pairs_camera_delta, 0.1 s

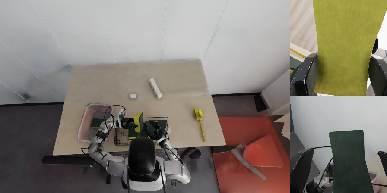R 19 164 894, -66 -74 -7, 34 -39 86, 78. L -44 159 928, 95 -7 -31, -26 41 -88, 52. Camera 1110, -2 -50 -86

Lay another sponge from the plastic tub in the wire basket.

R: position x=+0 y=+0 z=+0 grip=+1 | L: position x=+5 y=-4 z=-9 rotation rx=-1.5 ry=+4.1 rz=-0.6 grip=-16
